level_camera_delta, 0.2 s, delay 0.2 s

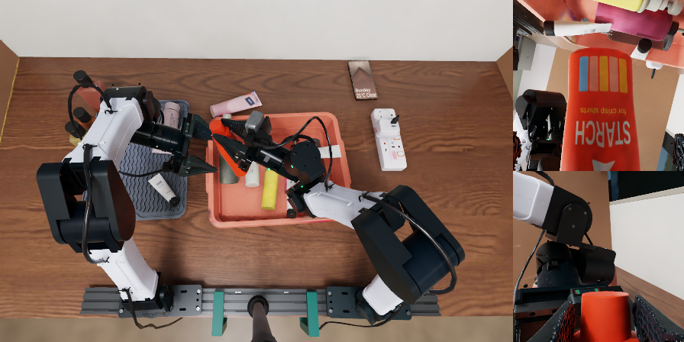R -65 525 294, -89 -19 41, 41 4 91, 38. L -90 605 281, 92 38 -10, 2 21 98, 93. Camera 802, 1 93 36, 100 -2 0

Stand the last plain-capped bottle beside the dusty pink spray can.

R500500500500500500462 L517510498500504504501
